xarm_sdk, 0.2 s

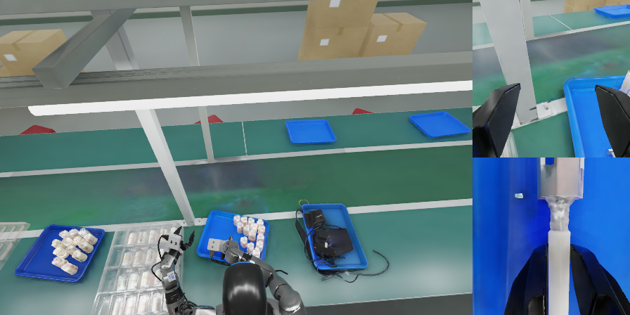R 309 91 28, 30 29 -91, 95 -21 25, 16. L 345 244 179, 93 -35 -14, -36 -93 -3, 61. Camera -73 20 1116, 67 -2 -74, -6 -100 -3
right.set_servo_cartesian([308.9, 90.5, 27.6, 164.8, -19.6, 82.9])
right.set_gripper_position(165)
left.set_servo_cartesian([344.9, 244.3, 179.0, -169.3, -81.6, -31.6])
left.set_gripper_position(632)

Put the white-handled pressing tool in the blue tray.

right.set_servo_cartesian([308.1, 89.5, 21.5, 165.2, -19.7, 82.5])
right.set_gripper_position(0)
left.set_servo_cartesian([344.8, 244.2, 179.0, -169.1, -81.7, -31.8])
left.set_gripper_position(619)
